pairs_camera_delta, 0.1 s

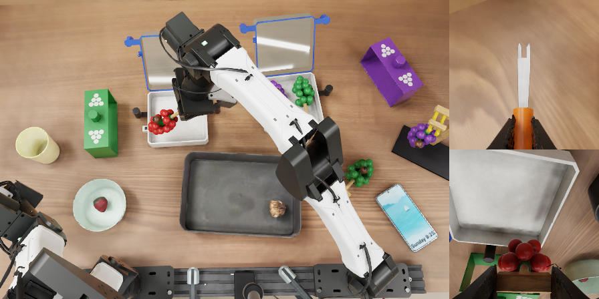R -91 -90 842, -35 37 86, 23 92 -31, 36. L -480 101 823, -67 -24 70, 54 -81 24, 14. Camera 902, -1 -30 -95

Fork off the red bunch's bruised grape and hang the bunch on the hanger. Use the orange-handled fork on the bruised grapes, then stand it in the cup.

R: position x=-2 y=+3 z=+15 rotation rx=-0.9 ry=+0.5 rz=+0.1 grip=-1 | L: position x=-2 y=-1 z=-2 rotation rx=-0.2 ry=-0.8 rz=-0.4 grip=-14
